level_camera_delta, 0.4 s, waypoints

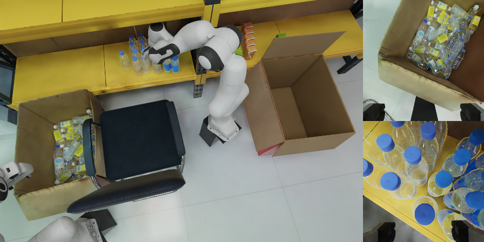R -173 1132 881, -15 98 15, 75 2 66, 60. L -781 1045 69, 0 100 -2, 78 1 62, 78. Camera 1734, 0 94 34, 100 0 0

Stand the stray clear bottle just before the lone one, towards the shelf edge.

R494552507500498498502
